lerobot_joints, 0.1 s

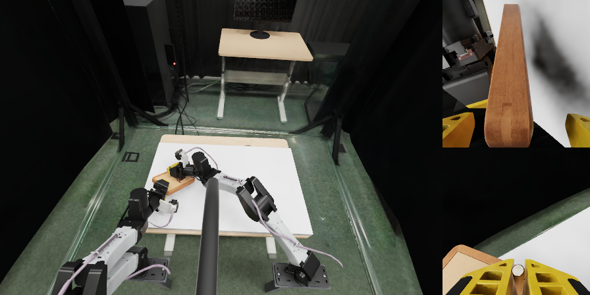R joints 47 152 116 23 -33 21, 400 265 121, 14 97 -18, 85 -21 -48, 7. L joints -2 55 9 18 14 104, 291 262 118, 85 -27 -45, -39 26 -89, 70. Camera -117 21 914, 64 0 -76, 3 -100 3
{"right_j1.pos": 47.5, "right_j2.pos": 152.3, "right_j3.pos": 115.8, "right_j4.pos": 23.4, "right_j5.pos": -33.3, "right_j6.pos": 21.4, "right_grip.pos": 7, "left_j1.pos": -1.7, "left_j2.pos": 55.2, "left_j3.pos": 9.5, "left_j4.pos": 18.3, "left_j5.pos": 14.4, "left_j6.pos": 104.2, "left_grip.pos": 74}

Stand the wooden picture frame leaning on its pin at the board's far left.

{"right_j1.pos": 47.2, "right_j2.pos": 152.6, "right_j3.pos": 116.2, "right_j4.pos": 23.0, "right_j5.pos": -34.0, "right_j6.pos": 21.3, "right_grip.pos": 0, "left_j1.pos": -2.7, "left_j2.pos": 59.7, "left_j3.pos": 10.2, "left_j4.pos": 22.8, "left_j5.pos": 13.0, "left_j6.pos": 103.5, "left_grip.pos": 75}
